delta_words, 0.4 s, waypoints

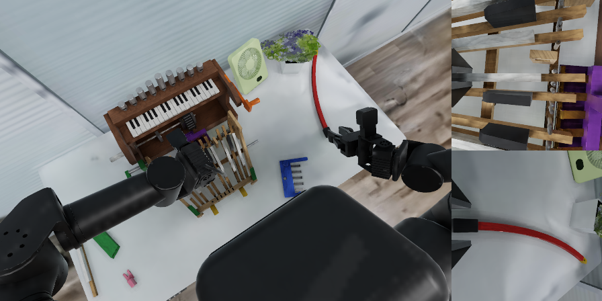R 379 783 317, -19 72 66, 95 -2 30, 36. L -71 775 152, 0 100 -1, 81 1 59, 9. Camera 848, 0 95 31, 100 0 0

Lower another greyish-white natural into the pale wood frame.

R right 1 tipaway 0 open 1 L right 4 up 2 near 5 tipright 1 close 9
